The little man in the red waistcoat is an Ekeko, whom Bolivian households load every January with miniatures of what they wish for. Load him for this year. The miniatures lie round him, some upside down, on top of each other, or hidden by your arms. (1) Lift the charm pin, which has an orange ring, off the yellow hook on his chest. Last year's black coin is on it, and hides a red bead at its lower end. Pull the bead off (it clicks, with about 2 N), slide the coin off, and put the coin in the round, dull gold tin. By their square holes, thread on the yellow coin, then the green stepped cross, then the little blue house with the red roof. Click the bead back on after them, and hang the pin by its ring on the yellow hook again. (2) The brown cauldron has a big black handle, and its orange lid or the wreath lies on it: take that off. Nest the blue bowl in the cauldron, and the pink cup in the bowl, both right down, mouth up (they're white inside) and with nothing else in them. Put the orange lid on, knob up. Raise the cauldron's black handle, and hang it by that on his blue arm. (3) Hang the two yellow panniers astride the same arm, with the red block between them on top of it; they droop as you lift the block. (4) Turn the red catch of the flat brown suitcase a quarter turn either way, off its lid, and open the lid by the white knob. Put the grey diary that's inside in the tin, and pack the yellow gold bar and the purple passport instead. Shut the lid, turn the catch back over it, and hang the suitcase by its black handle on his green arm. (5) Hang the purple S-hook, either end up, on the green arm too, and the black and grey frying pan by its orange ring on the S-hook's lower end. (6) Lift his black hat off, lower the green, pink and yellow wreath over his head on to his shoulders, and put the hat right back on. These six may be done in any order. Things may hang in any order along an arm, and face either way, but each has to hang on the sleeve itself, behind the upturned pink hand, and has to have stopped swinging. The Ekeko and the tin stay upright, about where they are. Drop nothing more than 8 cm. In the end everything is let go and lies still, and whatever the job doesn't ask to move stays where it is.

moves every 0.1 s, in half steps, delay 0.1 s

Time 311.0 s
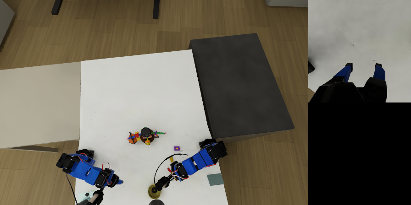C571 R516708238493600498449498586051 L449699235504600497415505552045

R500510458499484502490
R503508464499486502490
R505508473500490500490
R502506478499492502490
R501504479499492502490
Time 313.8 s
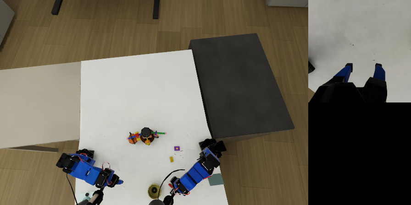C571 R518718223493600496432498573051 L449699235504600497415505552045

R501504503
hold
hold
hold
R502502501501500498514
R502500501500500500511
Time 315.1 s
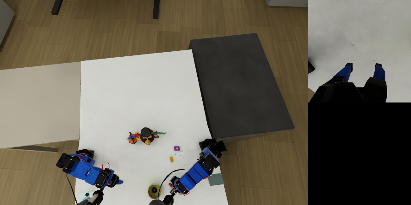C571 R518717224494600497432498573061 L449699235504600497415505552045

R490454501498522499500
R488470500499532497500
R487486499499538497500
R487492502499538497500
R489496503500538496500
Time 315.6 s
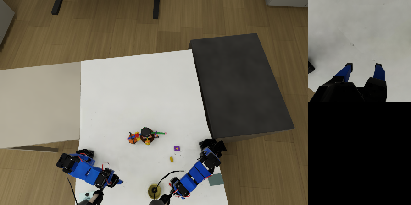C571 R516710223494600497451500587061 L449699235504600497415505552045

R489496503499540497500
R489496503499540497500
R489496503500538496500
R489498503500538496500
R489498503499538497500
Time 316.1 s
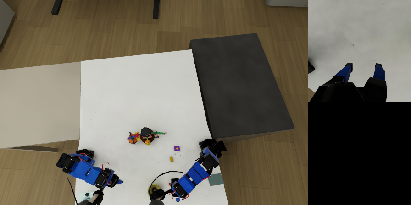C571 R514709223495600498484501599061 L449699235504600497415505552045

R491498504500538496500
R491496504500538496500
R491496504500540496500
R489498503499540497500
R489498503501538498500
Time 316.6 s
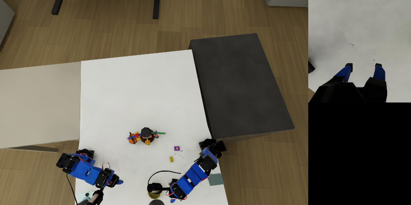C571 R512708224497600499523502597061 L449699235504600497415505552045

R491498504502538497500
R490498505501540498500
R491498506501538498500
R493500507502538497500
R492500505502538497500
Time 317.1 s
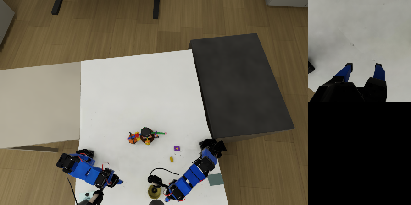C571 R510708224499600500551501586061 L449699235504600497415505552045

R491500506502538497500
R494500506501522498500
R497500505501508498500
R499500506
R499502506
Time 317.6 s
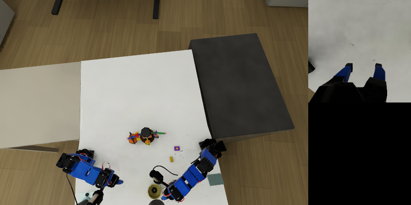C571 R510707225500600500567500574061 L449699235504600497415505552045

R499502506
R499502506
R500500504
hold
hold
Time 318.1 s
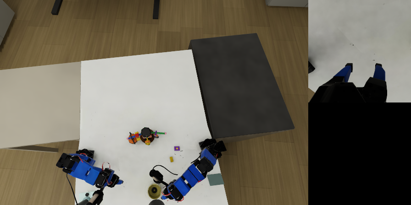C571 R510707226500600501568500573061 L449699235504600497415505552045

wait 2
R500500500500500500492
R500500500500500500492
R500500500500500500484
R500502500500500500484
R500500500500500500484
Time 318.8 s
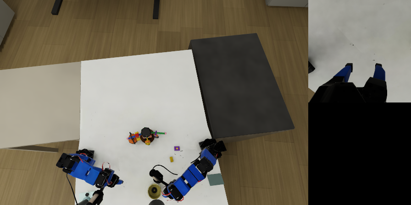C571 R510707226500600501568499573047 L449699235504600497415505552045

R498500499499500502484
R500500500500500500484
R500500500500500500484
R498500499499500502489
R500500500500500500494
